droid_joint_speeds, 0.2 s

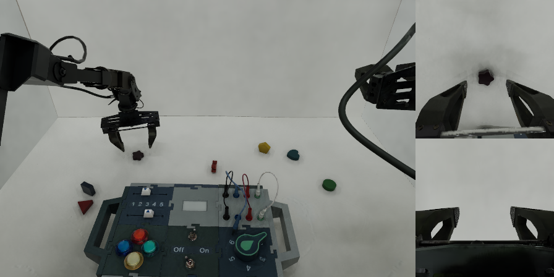R joints 6 -52 61 0 4 -2, 301 -264 360, 96 13 -23, -14 99 -1, 67. L joints -9 43 -14 1 59 -21, 508 214 42, 2 -1 -100, 19 -98 1, 67. Camera -109 29 564, 78 -2 -63, -3 -100 0

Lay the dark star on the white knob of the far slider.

[0.00, 0.00, 0.00, 0.00, 0.00, 0.00, 0.00, 0.00, 0.05, -0.01, 0.00, -0.04, 0.00, 0.00]
